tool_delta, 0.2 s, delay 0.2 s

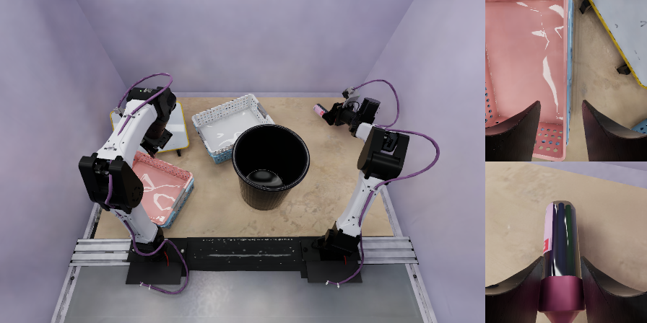R 398 794 689, -43 36 83, 90 15 40, 41. L -306 683 422, -51 86 2, 40 21 89, 48. Camera 857, 0 87 48, 100 0 0

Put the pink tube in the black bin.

R556481474498506488459 L500500500500500500499
